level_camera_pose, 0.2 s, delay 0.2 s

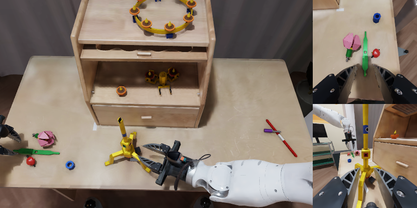R -48 758 278, -90 18 40, 41 0 91, 35. L -492 795 312, 32 95 1, -3 2 -100, 45. Camera 861, 0 85 52, 100 0 0
R488689320410518540541500591035 L377699328532595501497502400045

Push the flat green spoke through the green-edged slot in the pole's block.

R488690320410518540541500591036 L378700328532595501496502400033
